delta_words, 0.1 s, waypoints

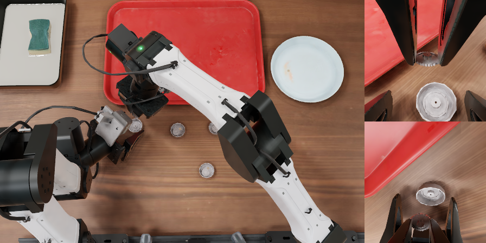R -111 851 290, -28 94 -19, 71 7 -70, 16. L -129 895 272, 62 46 64, 72 1 -70, 65. Camera 913, 0 95 30, 100 0 0

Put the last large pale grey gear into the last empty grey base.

R right 1 down 22 near 6 tipnear 3 cw 1 tipright 1 close 4 L right 2 down 4 near 5 tipnear 1 cw 1 open 1
